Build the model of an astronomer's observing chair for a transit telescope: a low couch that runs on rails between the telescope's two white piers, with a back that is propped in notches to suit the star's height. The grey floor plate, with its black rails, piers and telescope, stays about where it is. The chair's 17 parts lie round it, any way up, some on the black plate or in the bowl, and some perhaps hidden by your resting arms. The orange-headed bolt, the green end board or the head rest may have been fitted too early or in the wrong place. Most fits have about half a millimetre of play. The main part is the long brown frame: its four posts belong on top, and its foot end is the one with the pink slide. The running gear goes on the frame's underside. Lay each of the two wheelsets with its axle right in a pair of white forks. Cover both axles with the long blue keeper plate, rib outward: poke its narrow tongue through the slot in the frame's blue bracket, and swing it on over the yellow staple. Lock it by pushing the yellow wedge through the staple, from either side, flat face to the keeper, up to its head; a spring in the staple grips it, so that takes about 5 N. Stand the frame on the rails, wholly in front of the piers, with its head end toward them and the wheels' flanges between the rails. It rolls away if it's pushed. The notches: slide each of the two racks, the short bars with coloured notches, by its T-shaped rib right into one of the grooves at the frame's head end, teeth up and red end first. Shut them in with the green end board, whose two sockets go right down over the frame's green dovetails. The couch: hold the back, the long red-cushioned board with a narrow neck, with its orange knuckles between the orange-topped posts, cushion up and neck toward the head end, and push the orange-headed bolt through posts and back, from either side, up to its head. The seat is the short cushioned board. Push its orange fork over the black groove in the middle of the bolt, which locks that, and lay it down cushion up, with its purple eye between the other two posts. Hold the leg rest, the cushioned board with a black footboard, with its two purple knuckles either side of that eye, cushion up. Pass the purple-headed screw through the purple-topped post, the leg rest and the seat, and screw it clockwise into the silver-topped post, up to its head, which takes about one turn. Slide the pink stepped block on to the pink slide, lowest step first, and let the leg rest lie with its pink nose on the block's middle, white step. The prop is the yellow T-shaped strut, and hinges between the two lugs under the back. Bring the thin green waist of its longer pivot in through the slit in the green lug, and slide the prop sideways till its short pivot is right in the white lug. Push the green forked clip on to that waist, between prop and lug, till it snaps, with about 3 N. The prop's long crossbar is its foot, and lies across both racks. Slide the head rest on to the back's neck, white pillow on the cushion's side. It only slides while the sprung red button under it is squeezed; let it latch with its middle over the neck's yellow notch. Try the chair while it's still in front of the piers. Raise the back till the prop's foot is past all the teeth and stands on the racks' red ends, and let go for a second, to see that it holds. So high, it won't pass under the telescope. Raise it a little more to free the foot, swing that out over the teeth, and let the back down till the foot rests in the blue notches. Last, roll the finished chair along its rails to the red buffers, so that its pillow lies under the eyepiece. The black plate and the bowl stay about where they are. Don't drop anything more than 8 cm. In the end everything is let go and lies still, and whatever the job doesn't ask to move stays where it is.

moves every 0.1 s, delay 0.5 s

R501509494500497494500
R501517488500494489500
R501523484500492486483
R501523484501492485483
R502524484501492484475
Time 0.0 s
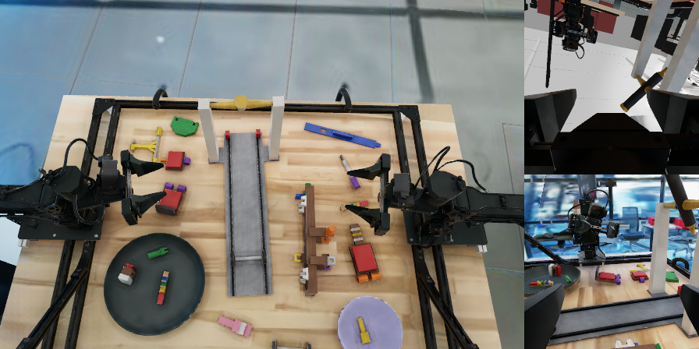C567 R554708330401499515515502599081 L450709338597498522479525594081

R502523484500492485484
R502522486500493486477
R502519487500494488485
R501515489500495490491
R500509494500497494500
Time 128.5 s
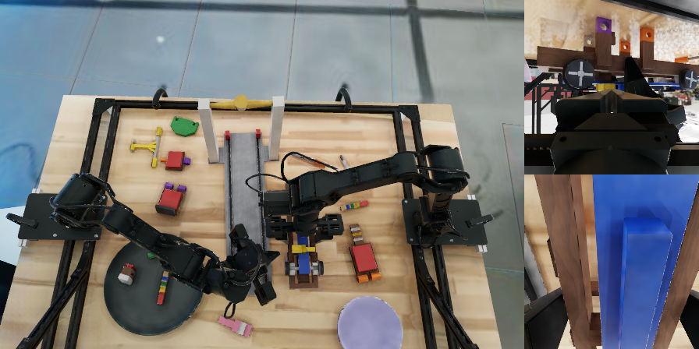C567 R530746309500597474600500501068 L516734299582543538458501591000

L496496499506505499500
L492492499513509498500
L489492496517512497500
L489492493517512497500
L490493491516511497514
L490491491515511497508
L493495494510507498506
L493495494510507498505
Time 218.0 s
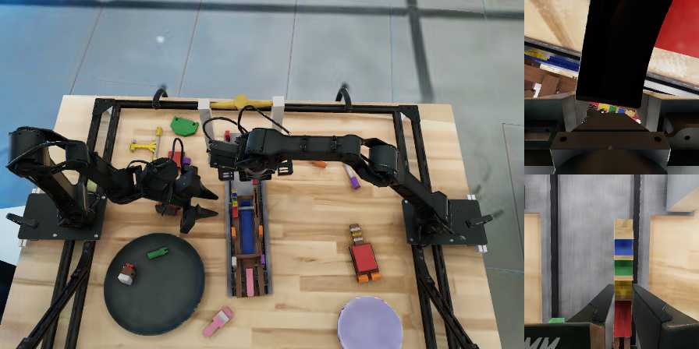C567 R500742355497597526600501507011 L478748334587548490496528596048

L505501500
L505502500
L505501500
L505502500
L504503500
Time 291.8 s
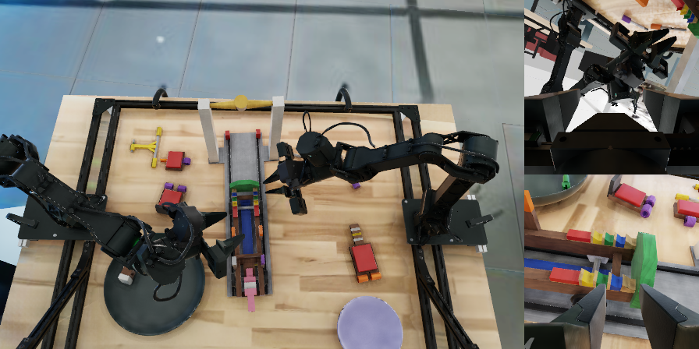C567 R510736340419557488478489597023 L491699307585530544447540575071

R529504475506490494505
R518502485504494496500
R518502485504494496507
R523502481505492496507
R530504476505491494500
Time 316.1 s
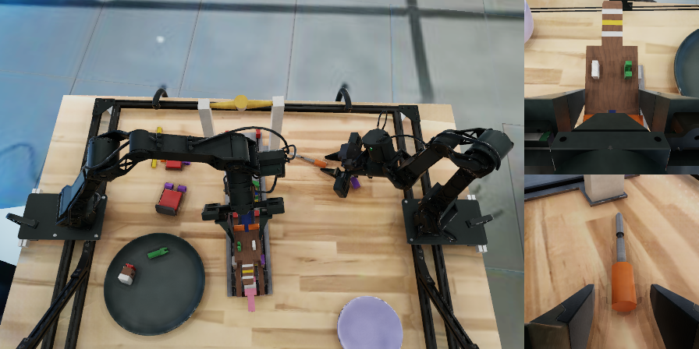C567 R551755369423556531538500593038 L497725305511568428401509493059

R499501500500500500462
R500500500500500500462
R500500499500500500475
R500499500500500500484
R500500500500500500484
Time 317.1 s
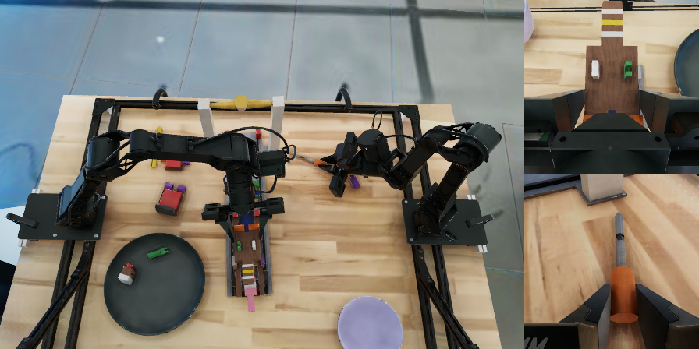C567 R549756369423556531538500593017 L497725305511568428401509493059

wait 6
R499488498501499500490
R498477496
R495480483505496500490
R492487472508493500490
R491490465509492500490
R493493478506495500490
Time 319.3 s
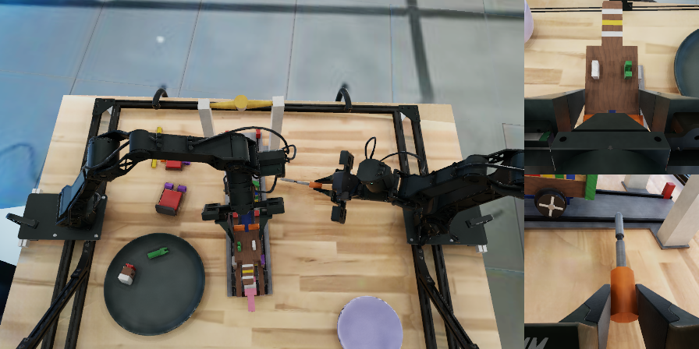C567 R542745345417550526518478596017 L497725305511568428401509493059

R491491467508492500490
R493494478506495500490
R495495482505496500490
R495495483505496500490
R495495483505496500490
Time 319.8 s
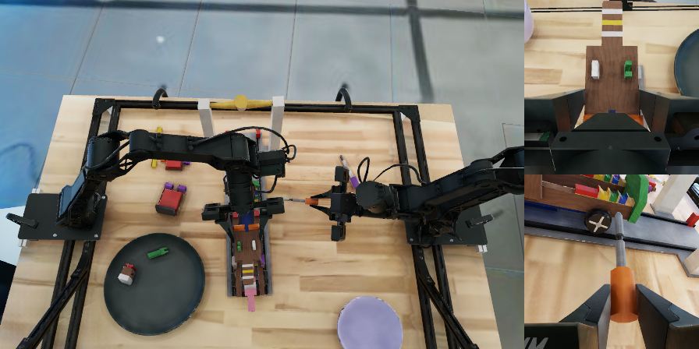C567 R538741331415547523506465594017 L497725305512568428401509493059

R495496487504497500490
R496496490503498500490
R498498491502498500490
R498498493502498500490
R498499495
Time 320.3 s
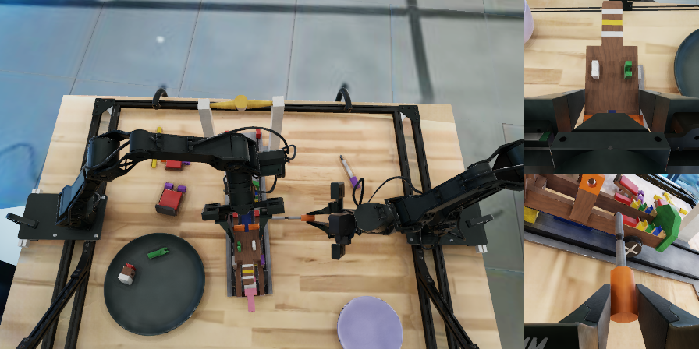C567 R535738321413545520498456590017 L497725305511568428401509493059

R498498495501499500490
R499499495501499500490
R499499495502499499490
R499498496
R499499498
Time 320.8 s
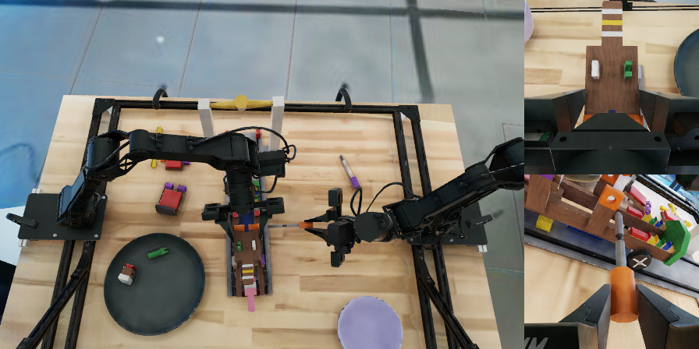C567 R533737317413545519495452588017 L497725305511568428401509493059

hold
hold
hold
hold
hold
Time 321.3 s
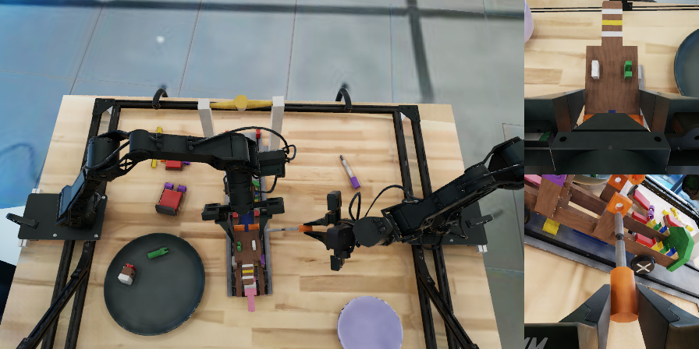C567 R533737315413545519493451587017 L497725305511568428401509493059

L501503500
L501505500500501501490
L501504501
hold
L501502500
L501503500
L500505500
L500504500
L499502500
L498501499
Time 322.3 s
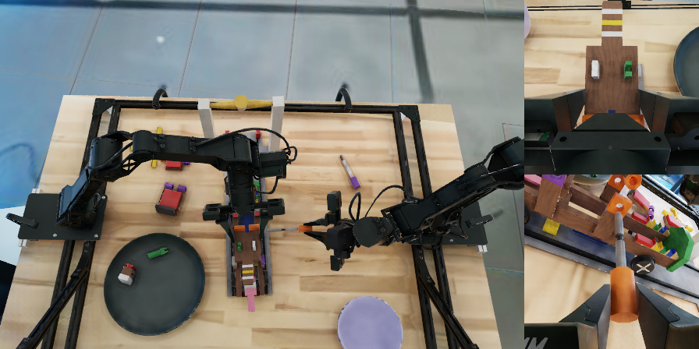C567 R533737315413545519493451587017 L497727305510568428401508494059

L499500500500499501490
L500500500500499502490
L500501500500500503490
L500502501499500504490
L501501500499500504490
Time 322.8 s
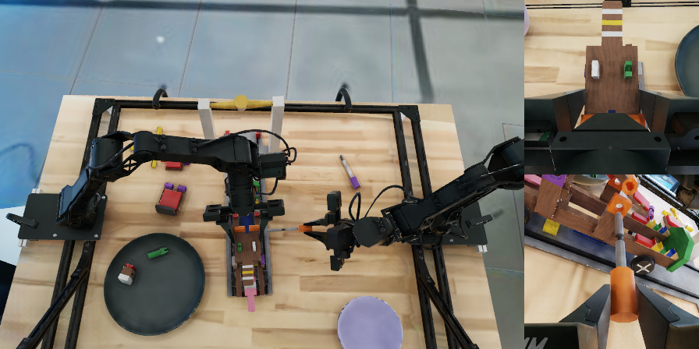C567 R533737315413545519493451587017 L497728305510568428401508494059

L501501500499500504490
L501501500500500503490
L501503500
L500504499
L500505500
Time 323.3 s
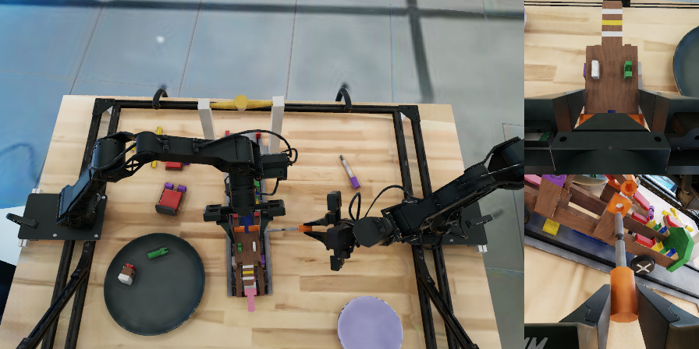C567 R533737315413545519493451587017 L497729305507568427400503493059

L501505501
L501503500
L501503500
L500504500
L500505500
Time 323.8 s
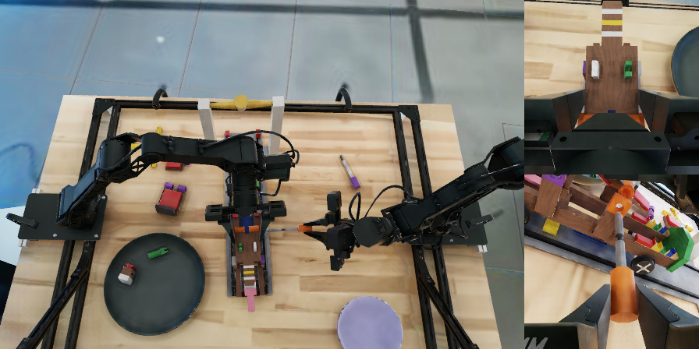C567 R533737315413545519493451587017 L497730305505569427400501493059

L500506500
L500503500
hold
hold
hold
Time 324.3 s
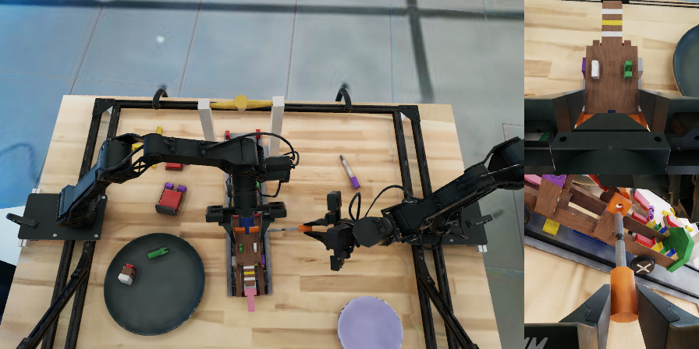C567 R533737315413545519493451587017 L497732305505569427400500493059

hold
hold
L500500500500500501490
L500501499
hold
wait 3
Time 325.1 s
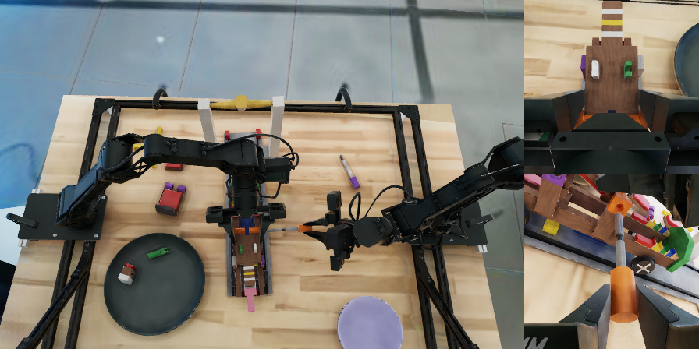C567 R533737315413545519493451587017 L497733305505569427400500493059

R496500500500500501508
R493499500
R495500500
hold
R496500499
R493499499
R492499500
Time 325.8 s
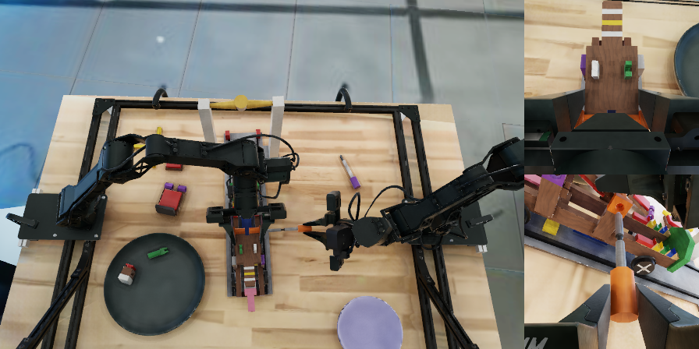C567 R532737315412544519494451587017 L497733305505569428400500493059

R493499499
R495500499
R495499500
R495500500
R495500500
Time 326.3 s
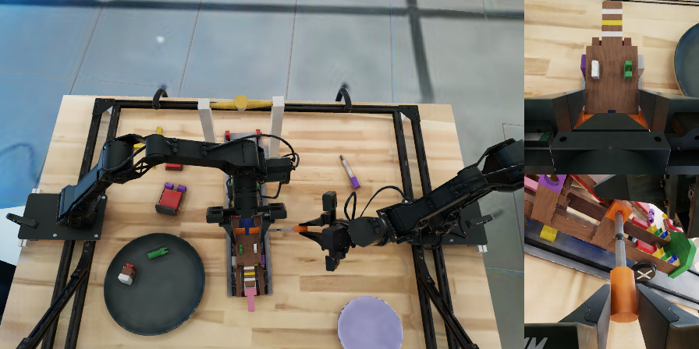C567 R529737315412544519494451587017 L497733305505569428400500493059

R497500500
R498499500
hold
hold
hold
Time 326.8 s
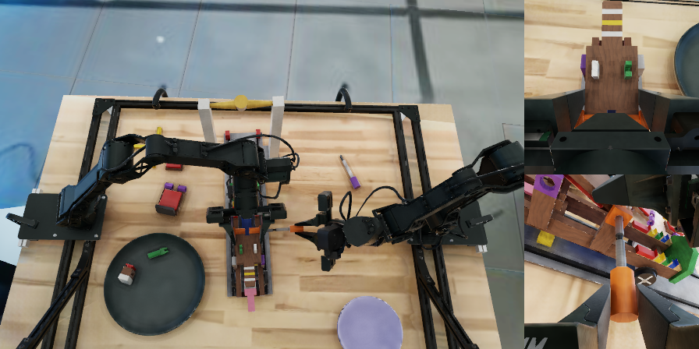C567 R527737315412544519494451587017 L497733305505569428400500493059

hold
R499499499
R499499499501501499500
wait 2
R495500500
R490500500
R487500499
R487500499
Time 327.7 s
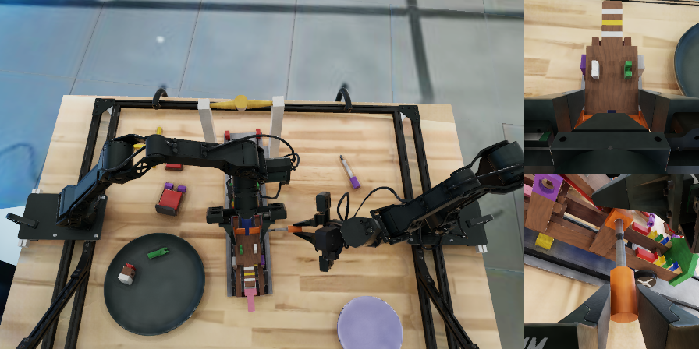C567 R526736315413545520494450586017 L497733305505569428400500493059

R491499500
R494499499
R494500499
R493500499
R494500500
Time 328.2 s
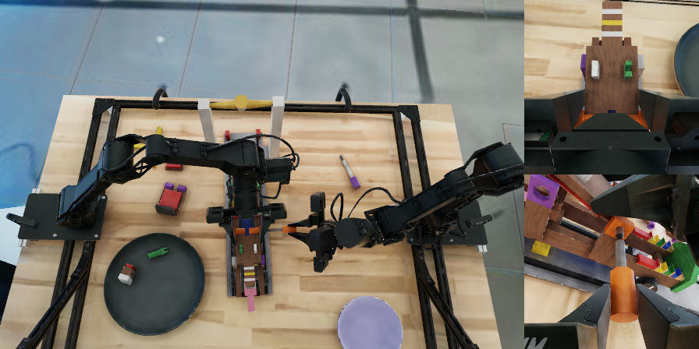C567 R522736314413545520494450586017 L497733305505569428400500493059

R497500500
R497501500
R496501499
R495500499
R497500499
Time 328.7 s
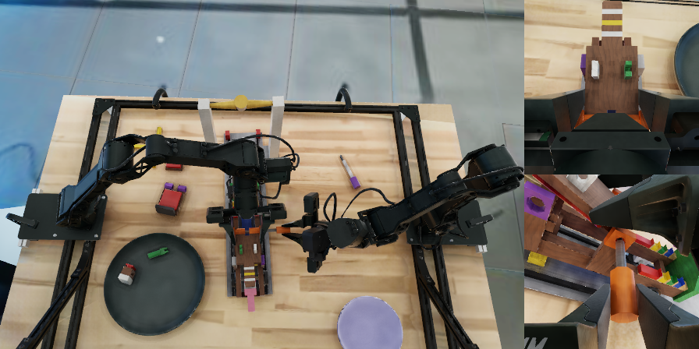C567 R519736314413545520494450586017 L497733305505569428400500493059

hold
hold
hold
hold
hold
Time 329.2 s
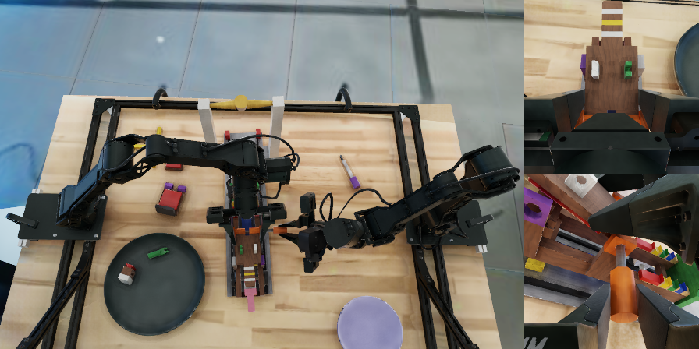C567 R517736314413545520494450586017 L497733305505569428400500493059

hold
R499500500500499501500
hold
R495500500
R491500499
R491499499
R493499499
R494500500
R494500499
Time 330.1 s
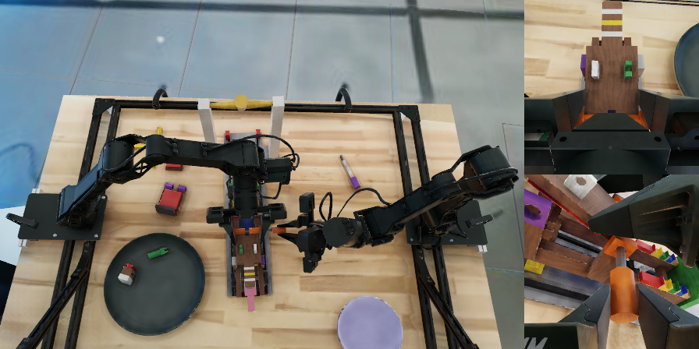C567 R516736314412544519494450586017 L497733305504569427400499493059

R494500499
R497499500
R497499500
R496499500
R497500499
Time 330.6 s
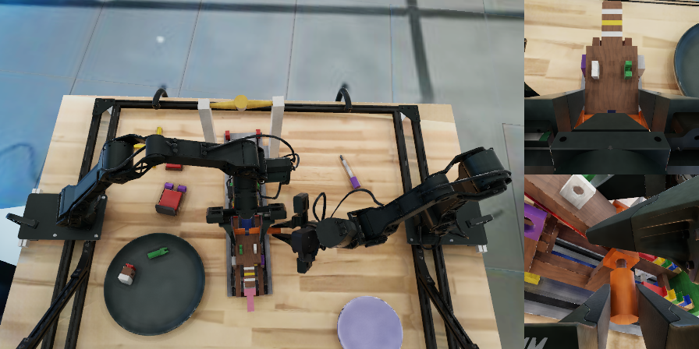C567 R512736314412544519494450586017 L497733305504569428400499493059

hold
hold
hold
hold
hold
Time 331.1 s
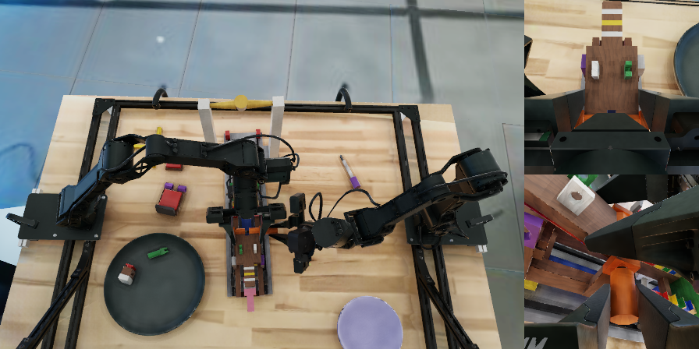C567 R511736314412544519494450586017 L497733305504569427400499493059

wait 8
R500500500505500501500
R499500500510501501500
R500500500513501501500
R499499500513500501500
R498500500509500501500
R497500499506500500500
hold
hold
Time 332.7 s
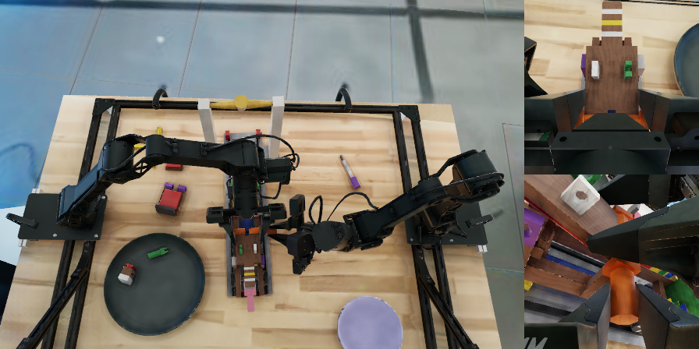C567 R510736314412541524495441580017 L497733305505569428400500493059

hold
hold
R500500500500500500514
R499499500499500501512
R500500501499500501508
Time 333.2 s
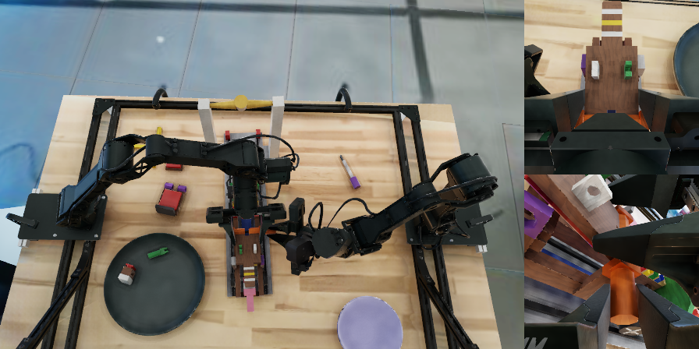C567 R510736314412538528495433574017 L497733305504569427400499493059

hold
hold
hold
hold
hold
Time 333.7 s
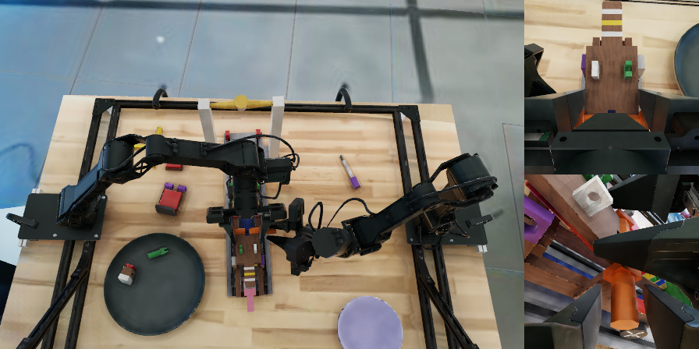C567 R509736314411537527495433574028 L497733305505569428400500493059

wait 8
R505497498 L500500500502500501490
R510495495500500499500
R513494495 L501500500503500500490
R513494496 L500501500503500500490
R510496497
R508496495501498499500 L500500500502500500490
R506494493501497498500 L500500500503500500490
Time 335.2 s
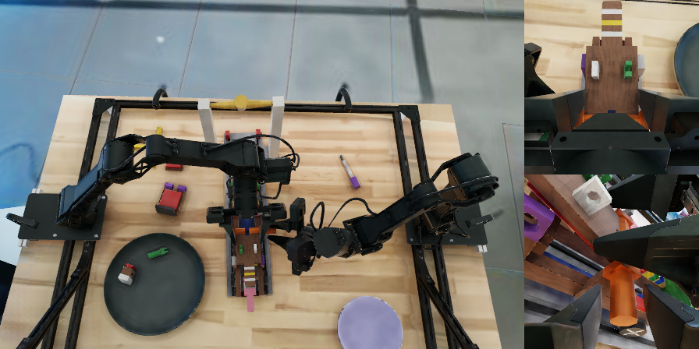C567 R511735313412538527494433574028 L497733305504570429400499493059

R506494492501497497500
R505495493500498498500 L500500500502500500490
R505495494500499498500 L500500499
R504495494500498498500 L500500499502500500490
R503495496
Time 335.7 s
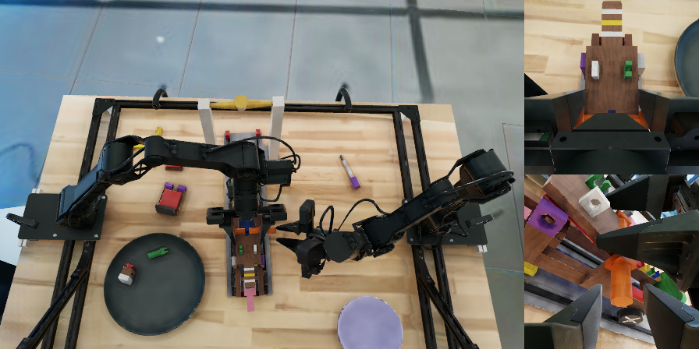C567 R516733310412539526492433574028 L497734305504573432400499494059

R502496496500499499500
R501496495500498499500 L500500500501500500490
R501497495
R501497496501498499500 L500500500502500500490
R501496496
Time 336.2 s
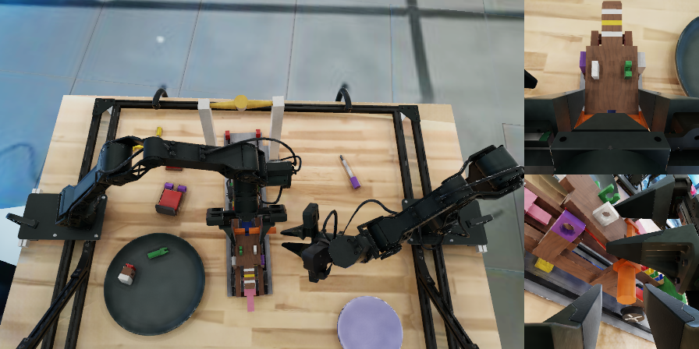C567 R518731307413542524487433573028 L497734304504575434400499494059

R501497497500499498500
R501497497
R501496497500499499500 L500500500501500500490
R501496496500498499500
R501497496
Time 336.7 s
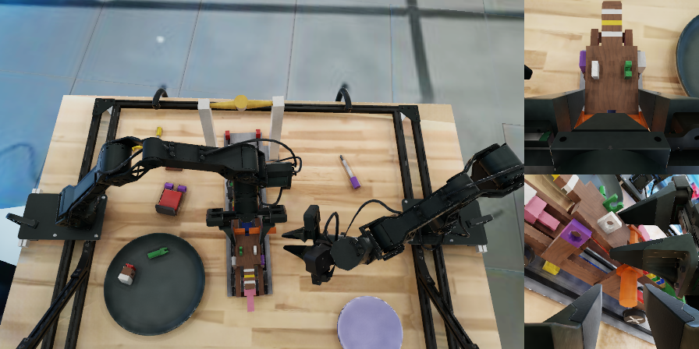C567 R519729305413544522484432572028 L497734304504577436400499494059

R501497495500498499500 L500500500501500500490
R501496495500498498500
R501496497
R500497498
hold
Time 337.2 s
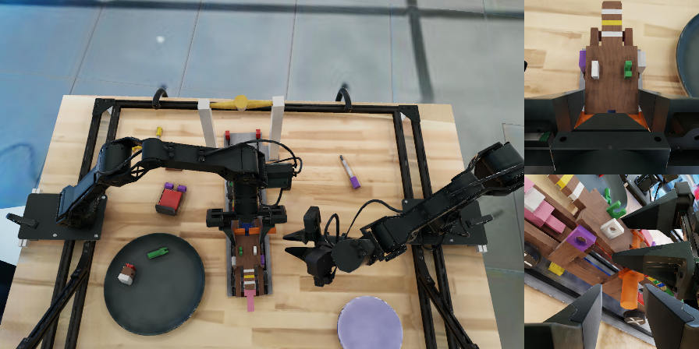C567 R520728303413546520480433571028 L497734304504577436400499494059

hold
hold
hold
hold
hold
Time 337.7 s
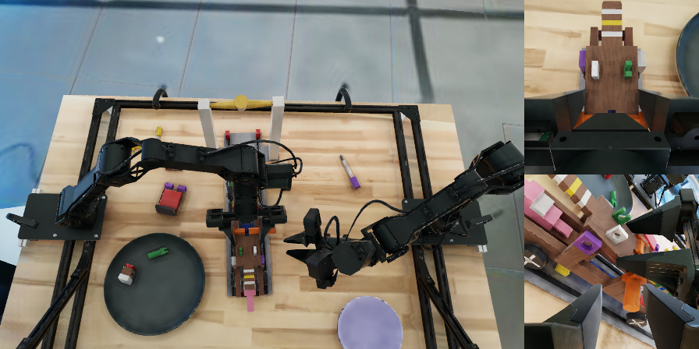C567 R520727302414548519478433570028 L497734304503578437400499494059

hold
hold
hold
hold
hold
L500500500501500500514
L500500500501500500514
L500501500501500500512
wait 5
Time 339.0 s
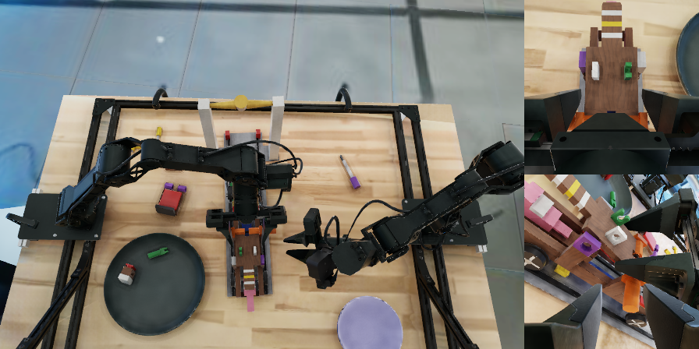C567 R520727302414548518478433571028 L497734304503578438400500494071

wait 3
L500495504
L499491508
L500487510
L499488510
L500491507
L497492506502502499500
L494492508504504497500
L494491507504505496500
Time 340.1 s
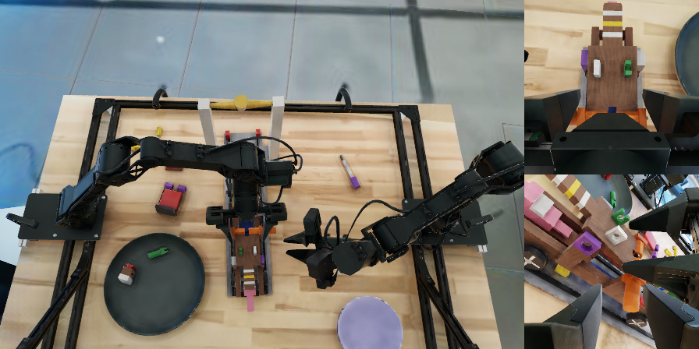C567 R520727302414548519478433571028 L497732307503578438400499494071

L490495506504505497500
L488497505504505497500
L486498505505505497500
L486498505505506497500
L486500504505506497500
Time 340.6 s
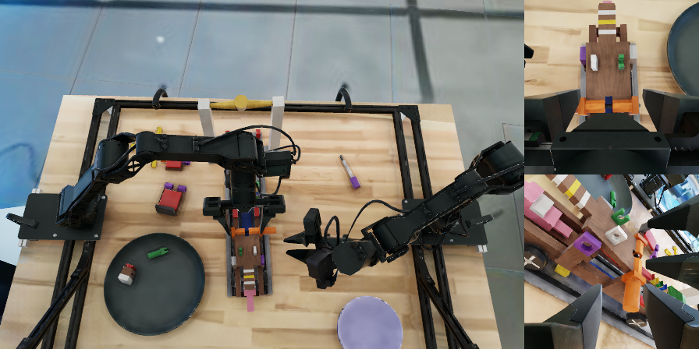C567 R520727302414548519478433571028 L495727310503580441400503498071

L491500503503503498500
L491499504502503498500
L488500504502504498500
L486500506503504499500
L486500506503504499500
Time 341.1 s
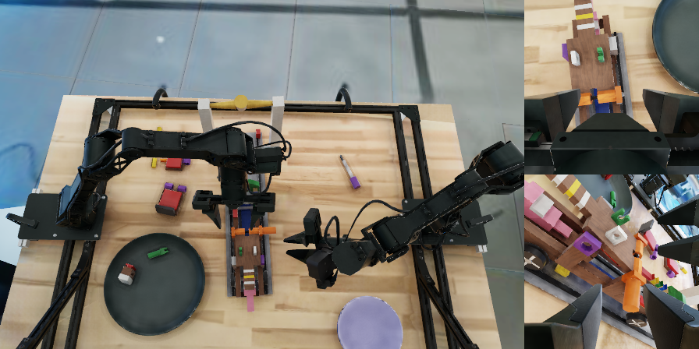C567 R520727302414548519478433571028 L488726313502585447401508508071

L486500506503504498500
L486501505503505498500
L486500505503504498500
L489501504503503499500
L490501505502503499492
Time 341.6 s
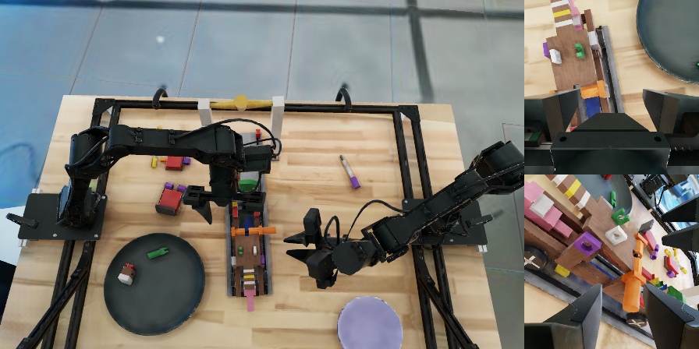C567 R520727302414548519478433571028 L483726315502587450402510514071

L488501505502504499492
L486501506502504499495
L487501506503504499500
L487501506503504499500
L487501506503504499500
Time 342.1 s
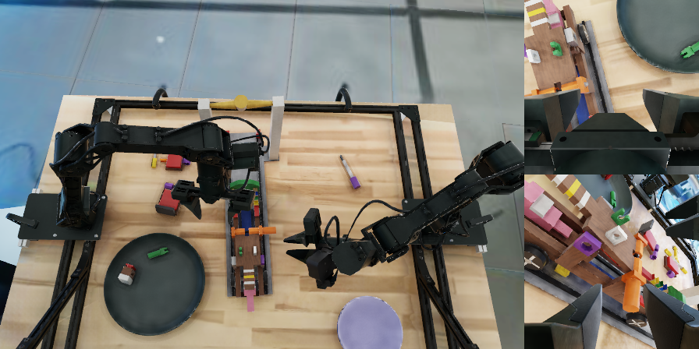C567 R520727302414548519478433571028 L476726317501589454403512521069

L486501506502504500500
L487501506502503499500
L487501506502503499495
L488502506502504499495
L488501507502504499500
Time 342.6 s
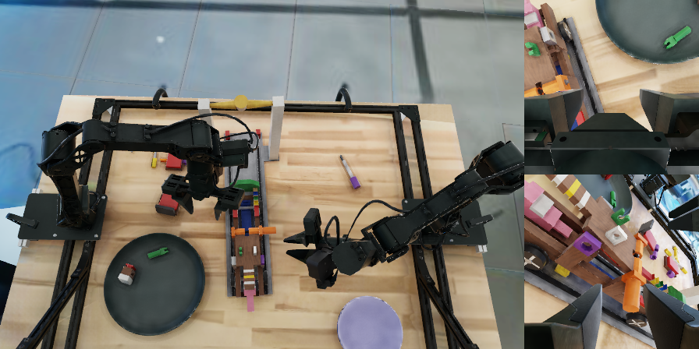C567 R520727302414548519478433571028 L470727321499591458405512528064

L487501507502504500500
L486501507502504500500
L487501507502504499500
L487502507502504499500
L487502507502504500500
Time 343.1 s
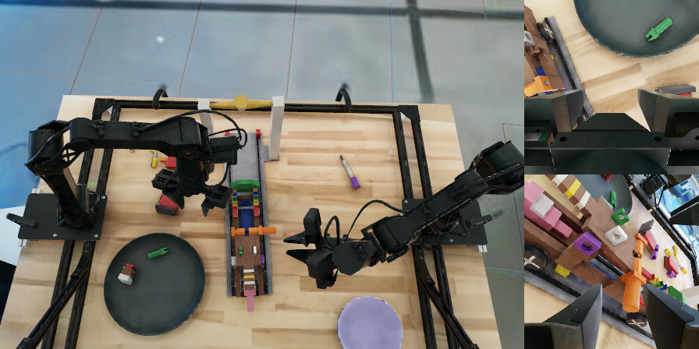C567 R520727302414548519478433571028 L463728324498592461407513535060

L487502507502504500495
L487502508502504500495
L488502508502504500500
L488502507502504500500
L487502508502504500500
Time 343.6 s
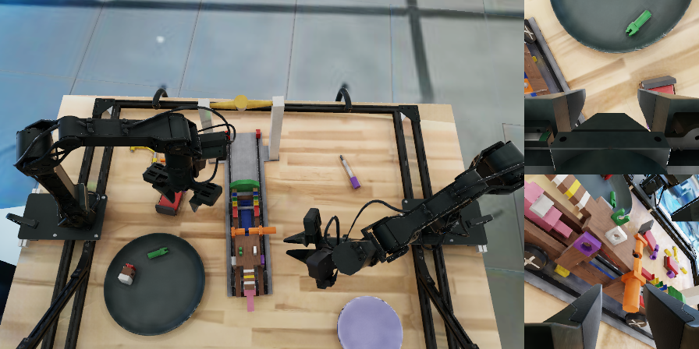C567 R520727302414548518478433571028 L457728328496593464410512541059

L487502508502504500500
L487502508502504500500
L488502507502504500500
L488502508501504500495
L489502508501504500495
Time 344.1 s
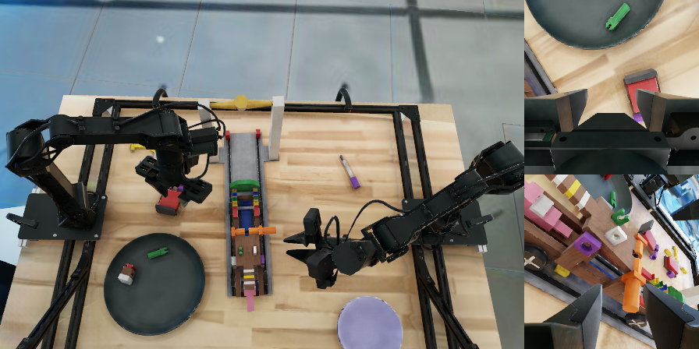C567 R520727302414548518478433571028 L451729332495595468413511548055

L488502509502504500500
L488502509502505500500
L488503509502505501500
L489503509502505501500
L488503509501504501500
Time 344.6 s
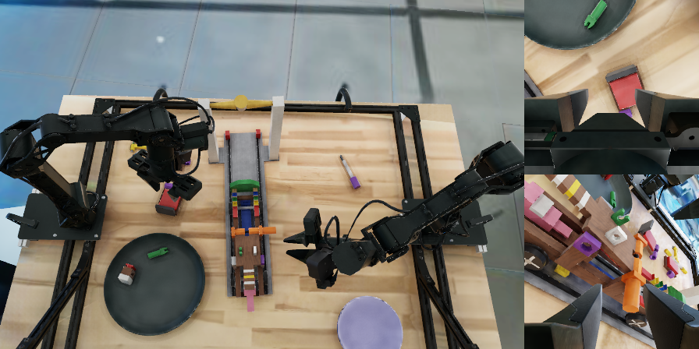C567 R520727302414548518478433571028 L445730336493595470416510554051

L488502509501504500500
L489502509502504500494
L490503510502505501494
L490503511501505501500
L489503511501505501500
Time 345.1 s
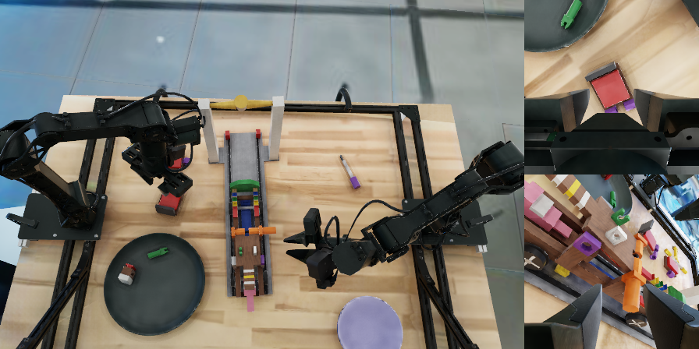C567 R520727302414548519478433571028 L439732340490596474421508561050

L490503510501505501500
L490504510502505501500
L490504511502505501500
L491503510501505500500
L492503510501505501495
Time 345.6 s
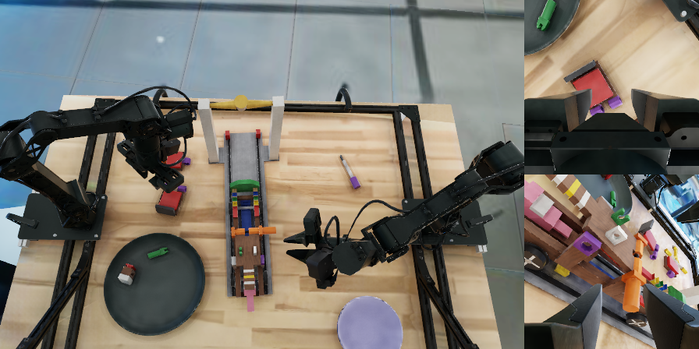C567 R520727302414548519478433571028 L434733346487597477426506567045

L493503511501505501495
L492504512501505501500
L492504512501506501500
L492504512501506502500
L492504512501506502500
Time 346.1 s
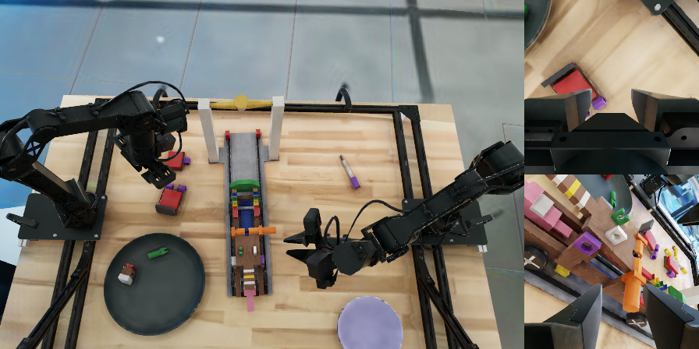C567 R520727302414548519478433571028 L429735351484597480432504573043

L493504511501506501500
L494504511501506501494
L494505513501506502494
L495505513501506503500
L495504514501507502500
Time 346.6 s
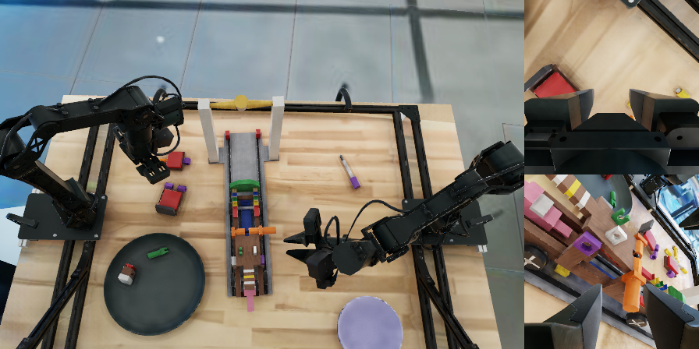C567 R520727302414548519478433571028 L425737357480597484439501579040

L495504514500507502500
L496504513500506502500
L497504512500506503495
L498505513500507502495
L498505514500508502500
